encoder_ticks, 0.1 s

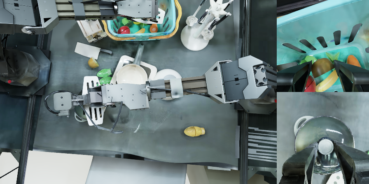R joints 9 47 -41 0 53 -1, -114 187 89, -10 50 -86, 98 19 0, 25. L joints 18 34 -14 28 72 -74, 242 28 64, 43 13 -89, -9 -98 -19, 44. Camera -131 9 724, 11 0 -99, 7 -100 1
2154,2579,1582,2047,2653,2039,25,2254,2438,1886,2368,2864,1201,44

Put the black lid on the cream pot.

2152,2580,1587,2046,2651,2039,0,2253,2445,1901,2363,2858,1193,0
